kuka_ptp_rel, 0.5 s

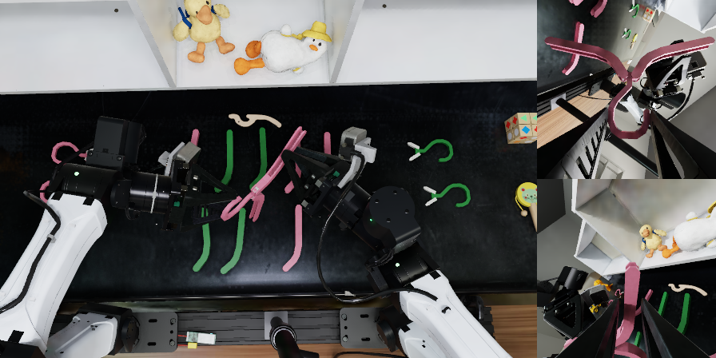R joints 25 54 16 31 -21 42, 273 -60 217, 70 70 -12, 44 -56 -70, 24. L joints -10 76 48 -46 73 -42, 202 47 200, -10 -95 -28, 41 -30 86, 46. Camera 67 -9 891, 24 -2 -97, -2 -100 1

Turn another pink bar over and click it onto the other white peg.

R: PTP_REL {A1 -3.29, A2 -9.41, A3 -2.19, A4 -6.89, A5 -3.20, A6 -0.26}
R: GRIP(85.6)
L: PTP_REL {A1 3.01, A2 2.51, A3 1.28, A4 -4.68, A5 0.06, A6 13.87}
L: GRIP(0.0)
